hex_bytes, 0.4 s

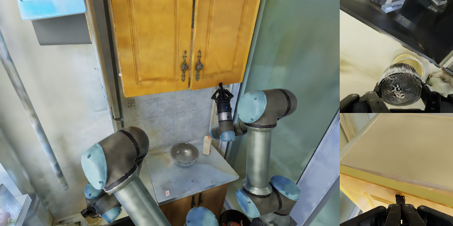R 296 323 917, -5 -73 68, -100 0 -8, 0. L -434 951 559, -29 93 24, -64 0 -77, 65. Camera 1055, 0 49 87, 100 0 0

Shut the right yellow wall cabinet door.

81581481D800800800FFF7E983B82C800800800B88
